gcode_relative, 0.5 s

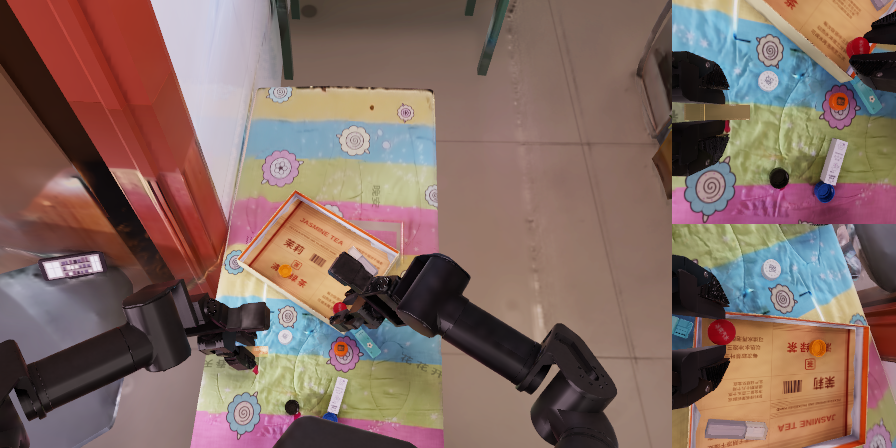R 488 24 67, 23 45 -86, 88 -47 -1, 29. L 385 207 71, 3 -33 -94, -100 -8 0, 17. Camera 42 7 1267, 48 3 -88, 6 -100 0

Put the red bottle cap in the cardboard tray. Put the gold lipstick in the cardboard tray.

T1 G91 G1 X50.1 Y-13.0 Z-37.3 A-0.1 B-0.5 C-1.3 S0.0
T2 G91 G1 X80.2 Y-44.4 Z14.8 A-0.1 B0.0 C24.3 S0.0
